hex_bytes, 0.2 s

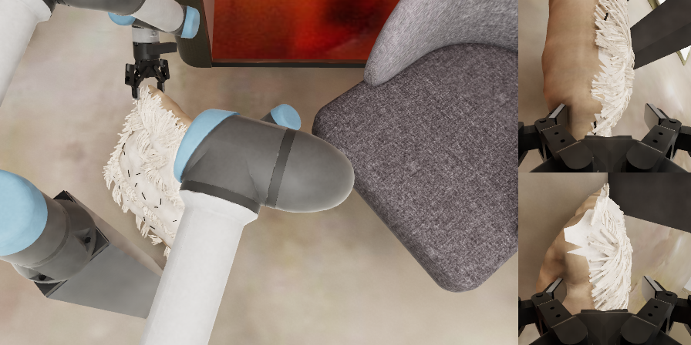R -116 1191 459, -64 76 -14, -60 -60 -53, 85. L -327 1196 691, -4 69 -73, -60 -60 -53, 85. Camera 1577, 0 94 35, 100 0 0

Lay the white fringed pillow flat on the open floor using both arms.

7D182D77C80080080000B84B82B78B800800800001
